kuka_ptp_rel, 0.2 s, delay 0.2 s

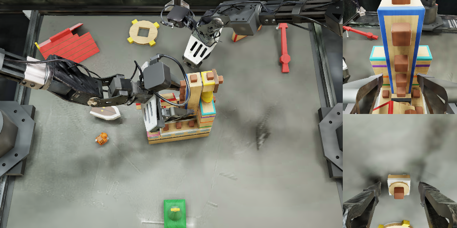R joints -32 26 8 -2 40 0, 251 -51 18, 13 23 -96, -87 50 1, 53. L joints 4 5 40 -11 -18 11, 59 -23 140, 14 -89 -43, -99 -15 -1, 50. Camera -267 12 839, 38 0 -92, 1 -100 0

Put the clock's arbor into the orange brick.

R: PTP_REL {A1 0.08, A2 0.02, A3 0.08, A4 -0.03, A5 -0.26, A6 -0.20}
R: GRIP(0.0)
L: GRIP(0.0)
